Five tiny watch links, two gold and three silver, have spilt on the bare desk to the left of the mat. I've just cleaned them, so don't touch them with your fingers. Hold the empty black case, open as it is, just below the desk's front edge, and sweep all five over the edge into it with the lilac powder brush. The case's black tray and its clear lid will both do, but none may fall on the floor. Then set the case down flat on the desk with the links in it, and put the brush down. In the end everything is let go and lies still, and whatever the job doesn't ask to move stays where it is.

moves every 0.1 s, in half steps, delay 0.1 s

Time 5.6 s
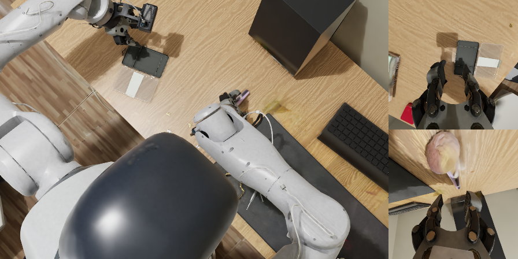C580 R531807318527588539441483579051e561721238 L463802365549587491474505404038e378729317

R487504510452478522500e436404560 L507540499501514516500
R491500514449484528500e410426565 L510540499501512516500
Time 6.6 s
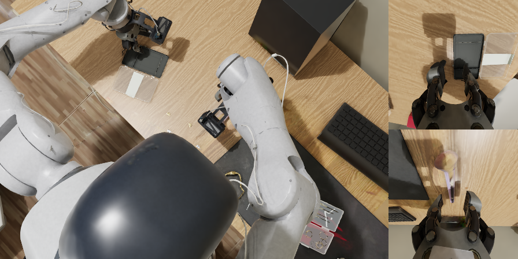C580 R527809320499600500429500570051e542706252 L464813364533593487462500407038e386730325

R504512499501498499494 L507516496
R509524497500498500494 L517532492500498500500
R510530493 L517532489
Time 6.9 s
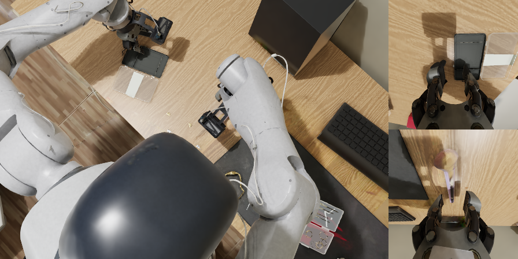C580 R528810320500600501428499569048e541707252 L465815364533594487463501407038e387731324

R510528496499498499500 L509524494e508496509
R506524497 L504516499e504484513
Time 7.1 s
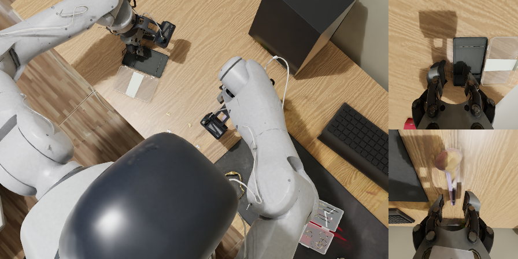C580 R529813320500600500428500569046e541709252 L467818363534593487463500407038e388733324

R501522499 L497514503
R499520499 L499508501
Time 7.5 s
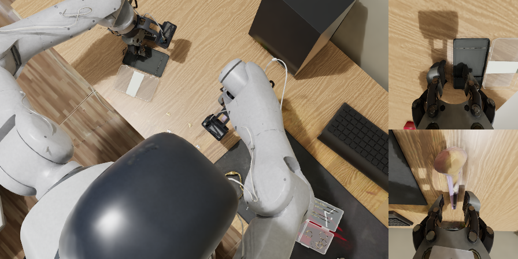C580 R530817320500600500427500569046e540712253 L468819363534593487463501407038e389731326

R499506499 L497506497e500488506
L493508496
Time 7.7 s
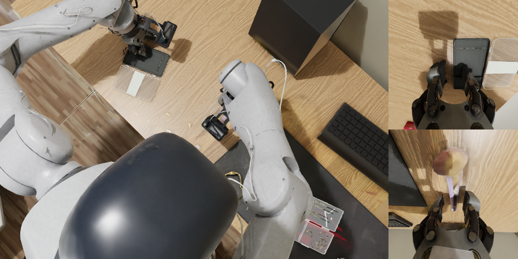C580 R530818320500600500427500569046e540713253 L468819364534593487463501407038e389731326

L493508496
L493506496
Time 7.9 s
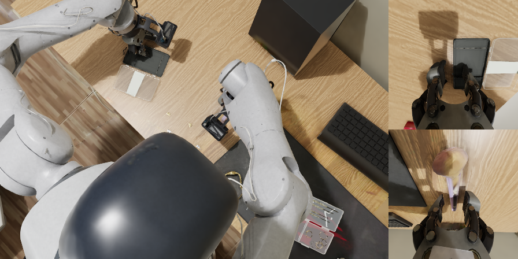C580 R530818320500600500427500569046e540713253 L468819364534593487463501407038e389730327

L493506496
L493508496
L493508496
R500504500 L497502497499500501462
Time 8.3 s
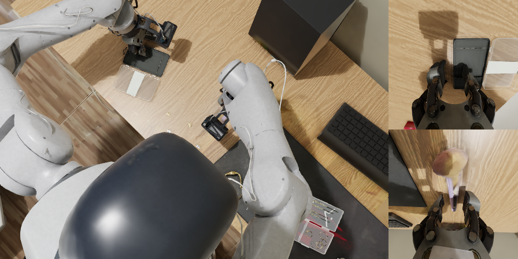C580 R529818320500600500427500569046e540713253 L468819364534593487463501407038e389730327

R500510500 L500498500499500501462
R499508499500500500460 L500500503501500501475
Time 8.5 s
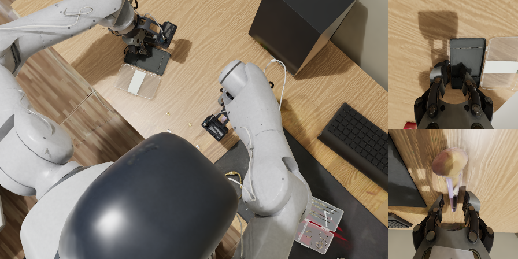C580 R529819320500600500427500569046e540713253 L468819363534593487463500407015e389730327

R499504499500500500460 L504500499500500500494
R499502499500500500467 L504498499e501486507
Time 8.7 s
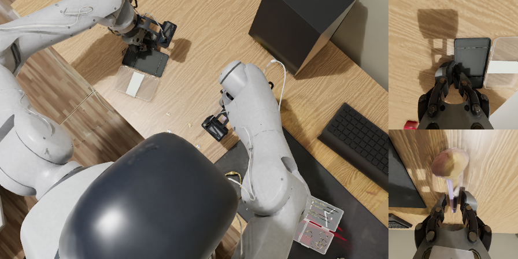C580 R529819320500600500427500569027e539714253 L467819364533593487463500407001e390730327

R500502500500500500480 L504498499e501486507
R499494493500502500480 L497492494
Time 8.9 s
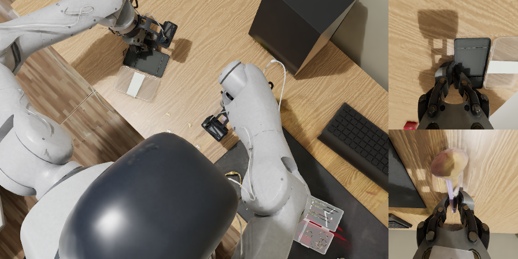C580 R529819320500600500427500569020e540714253 L468819364534593487464500407001e390729327

R500488486500504500480 L496488490
R503488472500520500490 L492484477501492499499
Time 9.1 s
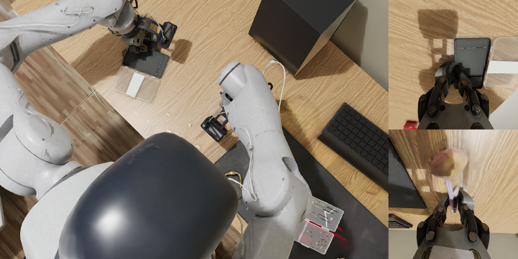C580 R529819319500600500428500569020e541713252 L467819363533593487463500407001e389728327

R508490462500536500490 L488484467500484500499
R502494453500544503490 L485492447497472500499
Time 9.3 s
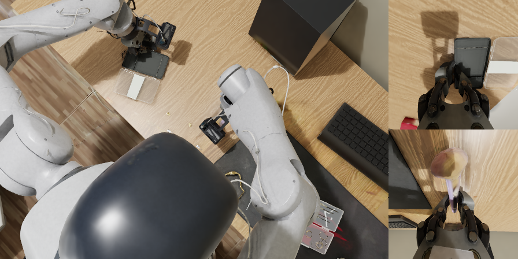C580 R529818316501600500435501576020e545712251 L467817361535593489468501405001e386725327

R504498452500548503490 L487498440500462500499
R501502455499538504490 L481502429499462501499
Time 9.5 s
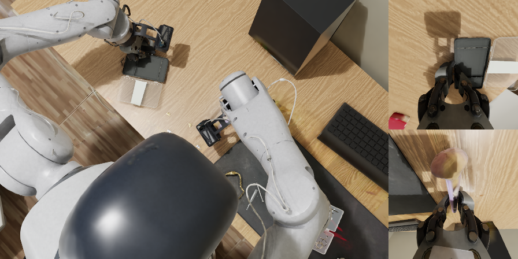C580 R530818311501600500449500586020e551712247 L466816356536593495481502402001e383720326

R506502463500528500490 L483502428496460501499
R505506476500516500490e506478497 L483502428496460501499
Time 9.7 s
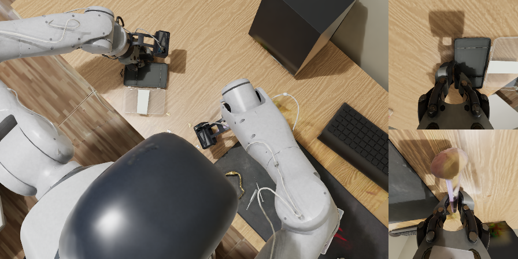C580 R530818307500600500461500592020e554712245 L465816350537593501497502400001e380715325

R500512483e491472508 L485502430499460501499
R509504494500498497517 L485502430497460500499
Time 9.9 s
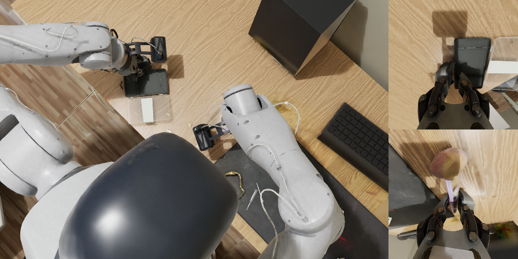C580 R529819305499600500466500594020e555711245 L464816344536593506513502401001e379711324

R506500497500500497517 L484502429497458500499
R504500496499500499514e486478511 L481502429499460501499
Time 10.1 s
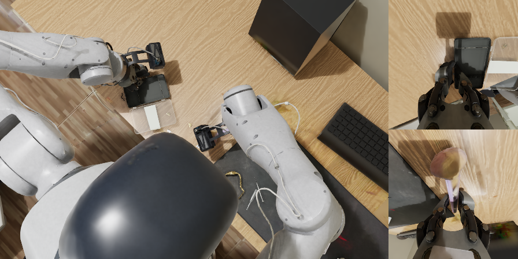C580 R530819304499600500465499594027e554709245 L462816338535593512529502404001e378709324

R501502496e480472514 L484502423497462500499
R504498496493498513500 L480502422499466499499
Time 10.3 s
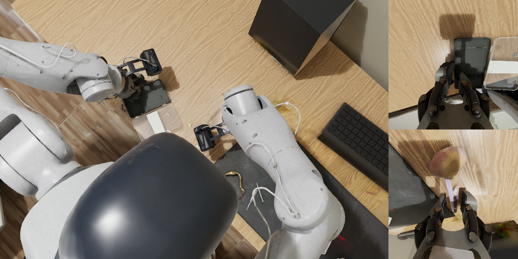C580 R530819304499600500466499594035e553707246 L461816332532593518544502410001e377708324

R503494497488500528500 L479504418499470496499
R511490503487504538500 L470506409499474496499
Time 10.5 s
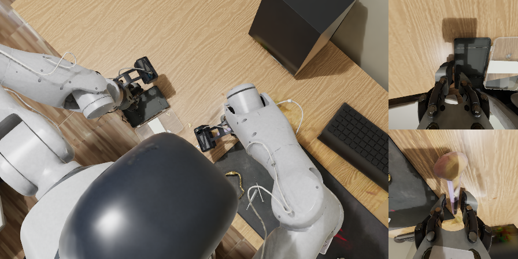C580 R529819304491600497464500593035e552707247 L459816325531592523555502417001e377709323

R511490503484502544500e487524507 L465506403501480496499
R514490503482502542500e473540515 L459506395501486496499
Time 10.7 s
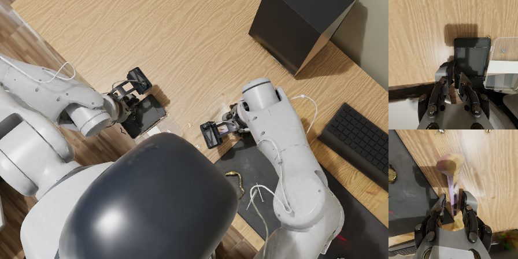C580 R529818304475597491464499593035e553709246 L456816316531591527563502422001e376711322

R511490503484500541500 L455508390502488493499
R507498504491502525500 L451508389502488493499
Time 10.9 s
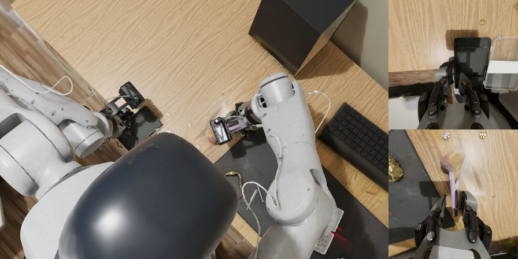C580 R529816303460591485464500593035e550713248 L453816307532590531567501425001e374715319

R506506503497502506500 L448510389501488496499
L463506430503492503499e428530369
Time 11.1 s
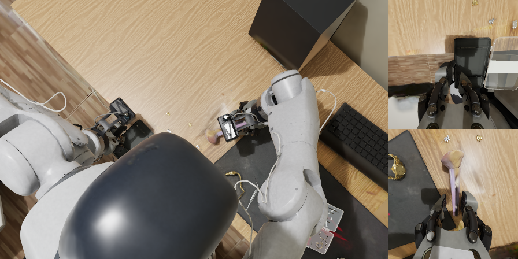C580 R530816304454587483465500594035e548718248 L450817296536588531568498427001e370718313

L465506473503490506499e457508419
L480504491500494503499
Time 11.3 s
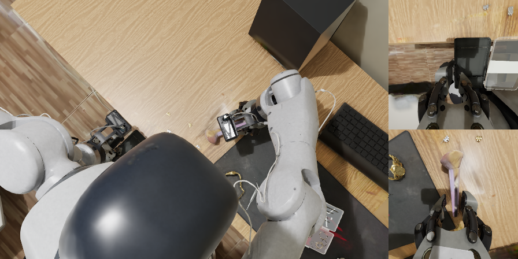C580 R530816304454587483465500594035e547718248 L447817291534588533570500429001e364721301

hold
hold
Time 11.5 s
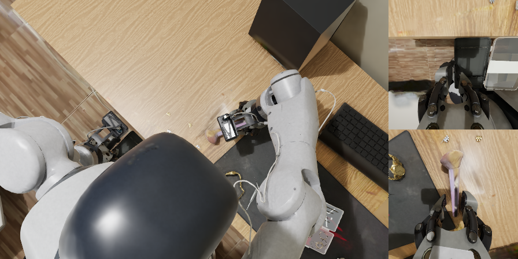C580 R530816304454587483465500594035e547718248 L445818290533588534571500430001e363721299

hold
R492506500 L507508493496500504499
R484512498500498500500 L514518486491500508499
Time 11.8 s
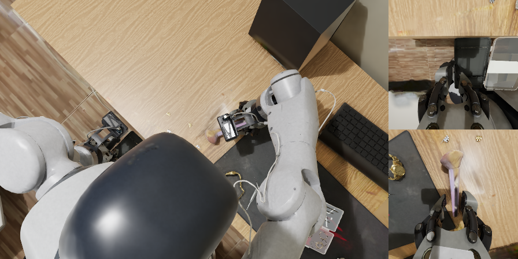C580 R530817304454587483465500594035e547719249 L445818290532589533571501430001e363722299

R484510498500498500465 L521520488491498508499
R492506500500498500465 L521520488491498508499
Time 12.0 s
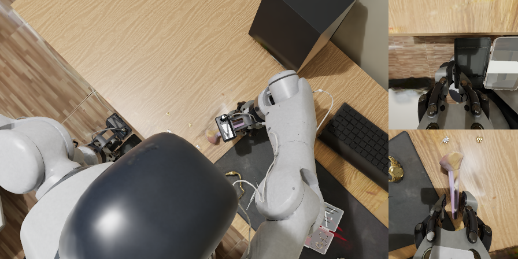C580 R529818304455587483464500593029e547719249 L446820288529591530571501430001e363725296

R496502501500498500478 L521516490493498504499
R497502500500500500482 L523514495496500501499
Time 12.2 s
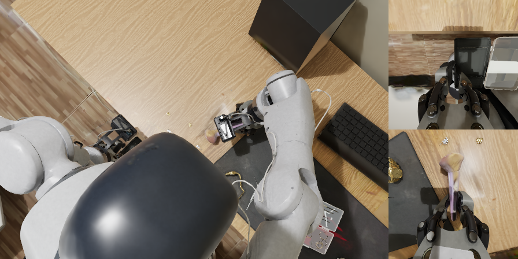C580 R528818304455587482464500593018e546719249 L448822287526593527571501430001e364729294

R497502500500500500482 L517508497e500524466
R499502499500500500482 L513504502e495514457
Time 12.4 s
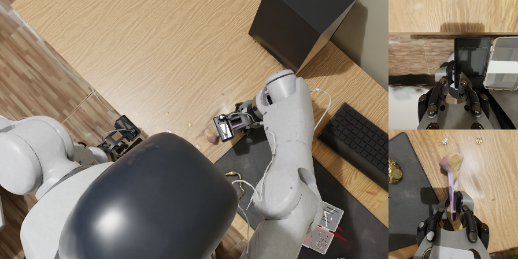C580 R528818304455588482464500593018e546720249 L450824286525593526571500430001e365732292

R497484497 L503502503
R496468496503500500490 L503500503
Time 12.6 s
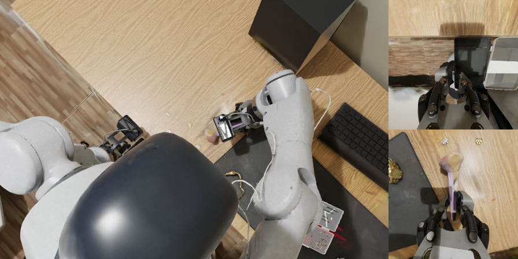C580 R527818304455587482464500593018e547719249 L451824286525593526571500430001e364733289

R496458499518498496490 Le496504470
R497458497531498492490e563402464 Le494504459
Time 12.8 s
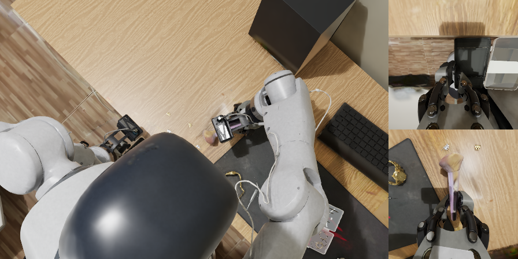C580 R527815303456589485463498593018e550714248 L451824287525593526571500430001e364734287

R492458489541498491490e569400447
R495462483547496485490
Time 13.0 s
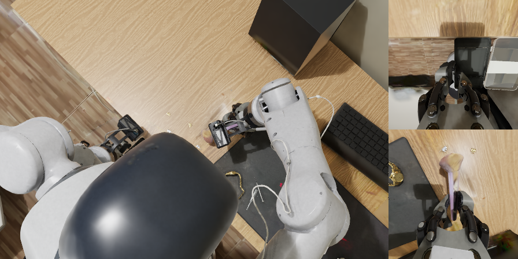C580 R526812304459591497462486592018e556705244 L451824287525593526571500430001e363734284

R488462479550496488490 Le496502465
R486464480553496488490 Le494502450
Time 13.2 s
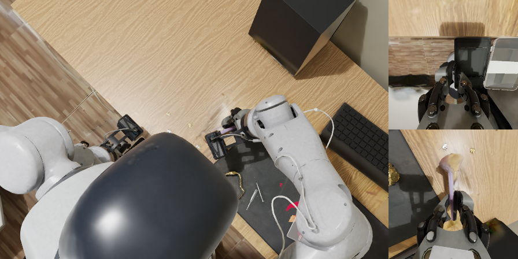C580 R525809303465593514459472587018e563697237 L452824287525593526571500430001e363734282

R488466479551496487490
R488468479550496488490
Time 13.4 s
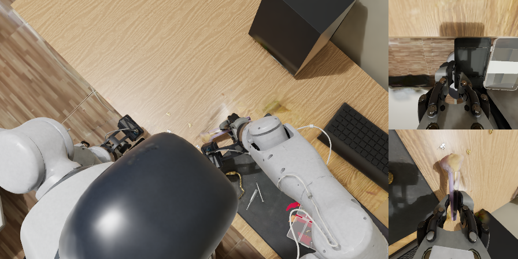C580 R524806302470590532456457579018e567693231 L452824286525593526571500430001e362734279

R489488480537498492490e532512458 Le498502452
R489508480523500495490e522526476 Le497502442
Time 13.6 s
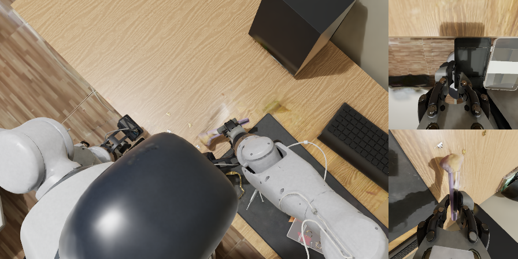C580 R523803300473584547452446569018e571692227 L452824286526593526571500430001e362734278

R490508490510500499490 L497502503
R494504494
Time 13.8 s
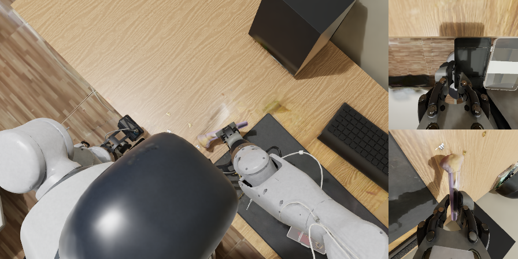C580 R522804299474581552451442566018e573694224 L452824286526593526571500430001e362734274

hold
hold
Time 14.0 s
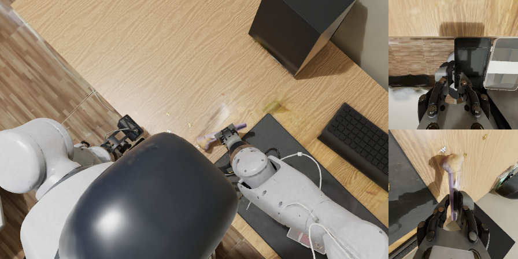C580 R521804298474581552451442565018e573694224 L452824286525593526571500430001e362734273

hold
hold
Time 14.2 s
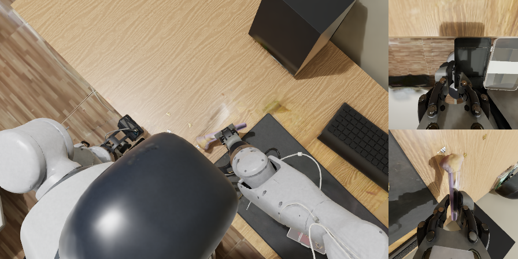C580 R521804298474581552451442565018e573694224 L452824286525593526571500430001e362734272

hold
hold
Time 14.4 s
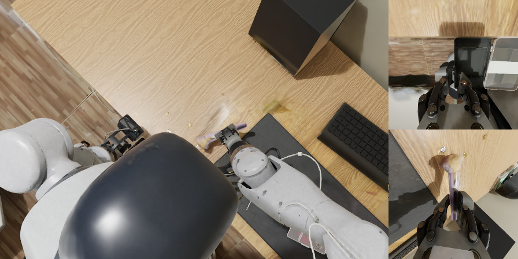C580 R521804298474581552451442565018e573694224 L452824287525593526571500430001e362734272

hold
R506508500
R510518502
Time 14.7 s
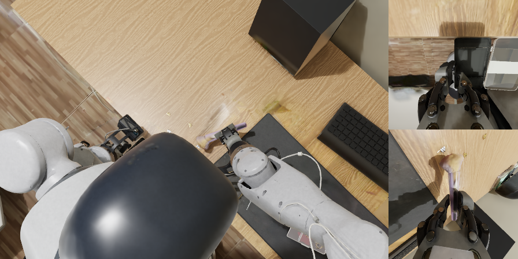C580 R522804298474581552451442565018e573695225 L452824287525593526571500430001e362734272

R507522499
R501518499
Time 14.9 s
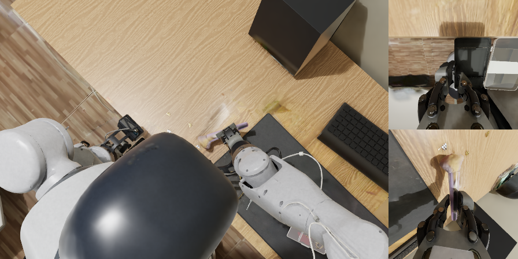C580 R523806299474581553451442565018e573696225 L452824287525593526571500430001e362734272

R499512499
R499510499
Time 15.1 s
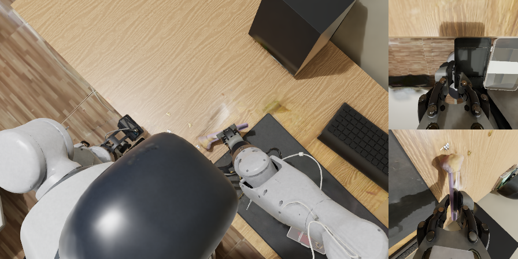C580 R523807299474581553451442565018e573697225 L452824287525593526571500430001e362734272

R499506499
R497504497
